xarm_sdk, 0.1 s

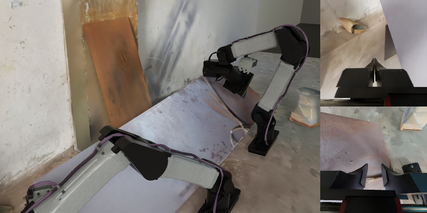R 159 -365 139, -13 -82 -56, -95 27 -16, 44. L 299 589 52, 85 -44 -28, -48 -87 -10, 0. Camera -260 922 631, 50 -78 -39, -84 -54 -1
right.set_servo_cartesian([158.7, -364.7, 139.2, -163.8, -54.2, -119.0])
right.set_gripper_position(427)
left.set_servo_cartesian([298.8, 588.5, 51.8, -160.7, -72.4, -47.5])
left.set_gripper_position(0)

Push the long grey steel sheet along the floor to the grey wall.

right.set_servo_cartesian([144.1, -335.7, 109.6, -177.2, -43.0, -106.9])
right.set_gripper_position(128)
left.set_servo_cartesian([329.2, 584.2, 44.5, -164.2, -79.2, -43.7])
